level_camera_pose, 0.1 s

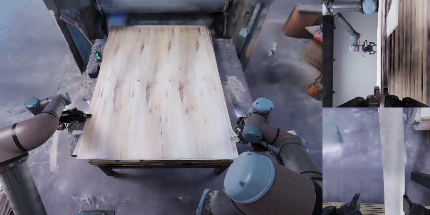R 433 927 432, 0 100 0, 0 0 -100, 70. L -449 917 564, 100 0 1, 0 100 0, 8. Camera 1016, -1 83 56, 100 1 0
R608732358500600500500500400070 L388729391600500501500600500008

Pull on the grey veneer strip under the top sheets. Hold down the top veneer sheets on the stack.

R608731358500600500500500400029 L388729391600500501500600500000
